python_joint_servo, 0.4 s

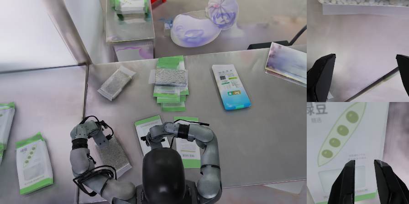R joints -96 -27 75 8 -16 -28 70, 240 51 73, 1 19 -98, -18 97 19, 20. L joints -77 74 -61 41 41 -62 -47, 322 302 64, 26 5 -96, -48 87 -8, 65. Camera -17 29 1001, 46 0 -89, -5 -100 -2
right.servo_j([-1.674, -0.475, 1.318, 0.141, -0.280, -0.492, 1.230])
right.gripper.move(0.020)
left.servo_j([-1.348, 1.298, -1.063, 0.712, 0.717, -1.074, -0.818])
left.gripper.move(0.065)

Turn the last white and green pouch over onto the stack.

right.servo_j([-1.633, -0.695, 1.316, -0.047, -0.233, -0.460, 1.308])
left.gripper.move(0.066)
